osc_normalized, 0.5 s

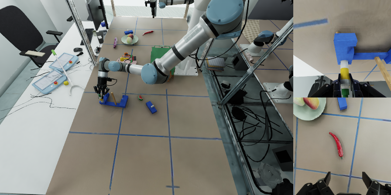R 348 -746 201, -7 2 -100, 12 -99 -3, 88. L 786 510 99, 12 70 -71, -98 18 0, 26. Camera 388 1115 996, 1 -56 -83, -100 -3 1

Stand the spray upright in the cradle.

[0.000, 0.000, 0.000, 0.000, 0.000, 0.000, -1.00, 0.002, 0.004, -0.030, 0.000, 0.000, 0.000, 1.00]
